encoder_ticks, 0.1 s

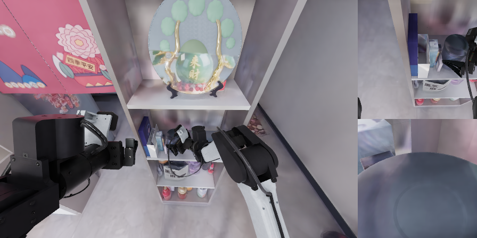R joints 21 140 73 44 -36 -15, 490 76 77, 48 82 -32, 87 -50 2, 97. L joints -7 46 53 -43 -6 -4, 269 203 332, 81 0 -58, 0 -100 0, 97. Camera 53 5 630, 74 6 -67, 6 -100 -3
2287,3642,2873,2551,1637,1875,97,1964,2570,2653,1561,1980,2001,97

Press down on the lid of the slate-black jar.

2286,3641,2867,2544,1635,1876,98,1964,2570,2653,1561,1980,2001,98
